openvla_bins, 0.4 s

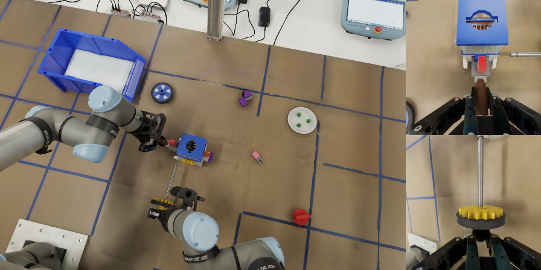R -135 259 855, -44 14 89, 85 37 37, 19. L -150 23 936, 34 38 86, -26 92 -30, 23. Camera 972, 0 -31 -95

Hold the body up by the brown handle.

128 128 128 128 128 128 1 132 127 122 131 118 130 1
